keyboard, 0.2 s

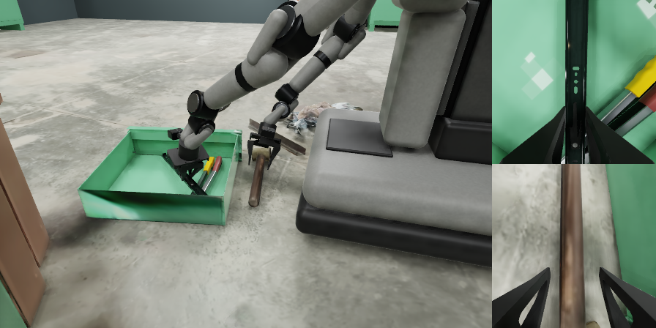R 43 514 900, -23 79 -57, -97 -20 12, 60. L -176 494 794, -20 95 25, 85 4 53, 23. Camera 543, 0 50 87, 100 0 0

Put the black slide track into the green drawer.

R> f2 x39 L> d1 f3 w1 z21
